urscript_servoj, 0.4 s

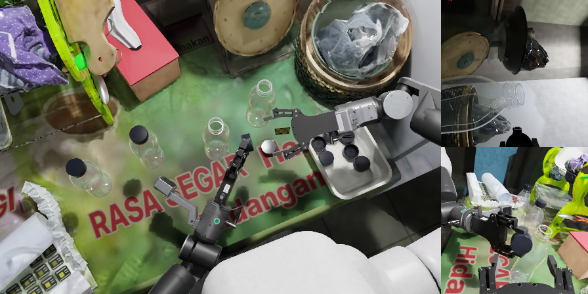R joints 11 80 -45 -100 48 -37 46, 331 -162 214, 20 96 -21, 95 -14 27, 70. L joints -6 28 66 -95 -112 -14 -39, 340 -97 198, 63 -70 34, -23 25 94, 39. Camera 113 58 1104, 26 -11 -96, -39 -92 0
servoj([0.1844, 1.3970, -0.7882, -1.7499, 0.8463, -0.6524, 0.7958]) # right
rq_move(2) # right
servoj([-0.0990, 0.4872, 1.1521, -1.6644, -1.9476, -0.2509, -0.6743]) # left
rq_move(113) # left

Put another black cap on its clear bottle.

servoj([0.1925, 1.3598, -0.7876, -1.7617, 0.8128, -0.6185, 0.7717]) # right
rq_move(36) # right
servoj([-0.0967, 0.4856, 1.1504, -1.6663, -1.9489, -0.2471, -0.6722]) # left
rq_move(255) # left
